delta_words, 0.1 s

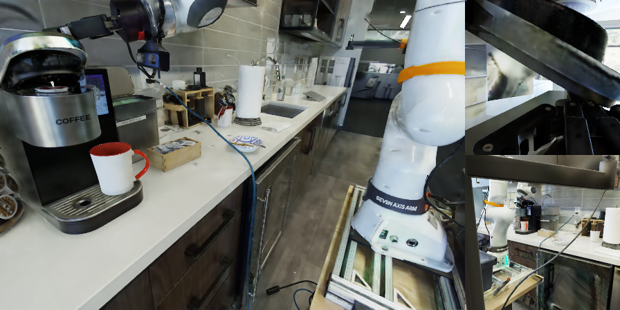R -314 -12 442, -75 28 -60, 63 0 -78, 0. Camera 376, 2 41 91, 100 -6 0

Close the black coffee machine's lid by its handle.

R right 18 down 38 near 4 tipaway 1 cw 1 tipright 1 close 1
